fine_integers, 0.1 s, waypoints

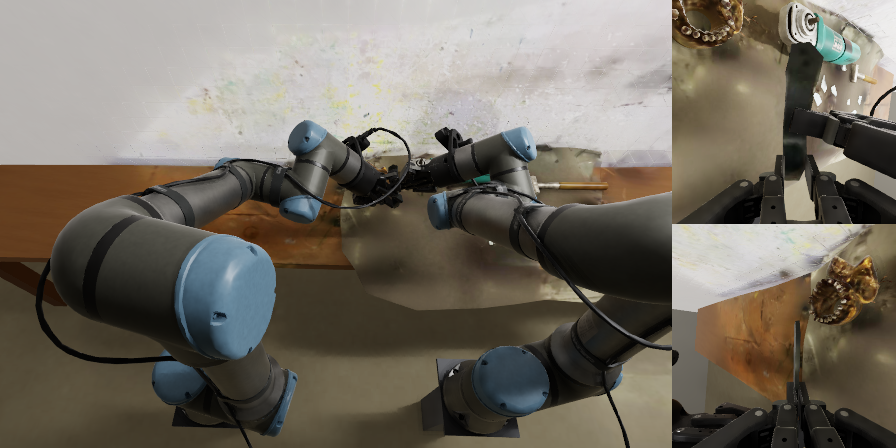R 466 -123 169, 14 75 -65, 9 -66 -74, 5. L 421 -115 171, 8 -67 -74, 9 -74 67, 23. Camera -134 1 953, 52 3 -85, 3 -100 -1
46614,-12295,16882,-22863,-252,-2118,491,42094,-11476,17129,24026,1475,481,2267

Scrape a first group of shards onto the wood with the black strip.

46601,-12252,16904,-22931,-250,-2172,10,42086,-11456,17092,24021,1468,504,534
